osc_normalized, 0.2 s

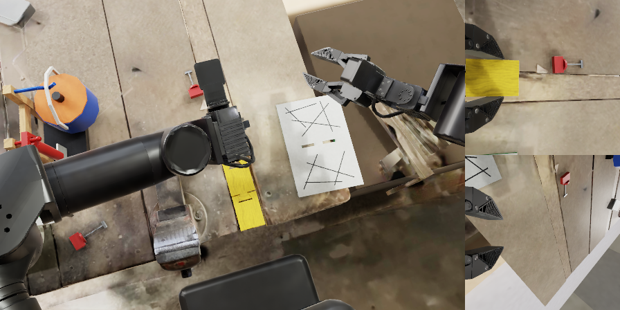R 553 -264 101, 71 41 -57, 68 -61 41, 41. L 479 -26 53, 34 0 -94, 0 -100 0, 57. Camera 206 16 890, 24 -6 -97, -26 -97 0

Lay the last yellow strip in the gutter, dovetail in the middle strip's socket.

[0.000, 0.000, 0.000, 0.000, 0.000, 0.000, 0.23, -0.052, -0.060, -0.044, 0.002, 0.001, -0.006, 0.69]
